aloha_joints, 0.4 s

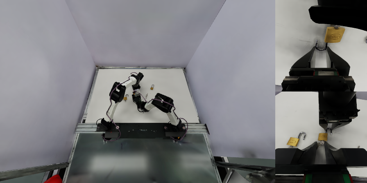R joints 59 125 53 48 38 15, 332 65 19, 90 30 -31, 32 -95 -1, 28. L joints -33 134 108 -52 -15 -52, 416 57 20, 32 11 -94, -34 94 -1, 27. Camera -198 40 992, 52 0 -86, 0 -100 1
[-0.579, 2.341, 1.882, -0.900, -0.264, -0.905, 0.32, 1.030, 2.176, 0.923, 0.833, 0.668, 0.262, 0.33]

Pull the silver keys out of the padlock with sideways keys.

[-0.582, 2.349, 1.895, -0.918, -0.269, -0.903, 0.00, 1.023, 2.156, 0.915, 0.815, 0.666, 0.249, 0.00]
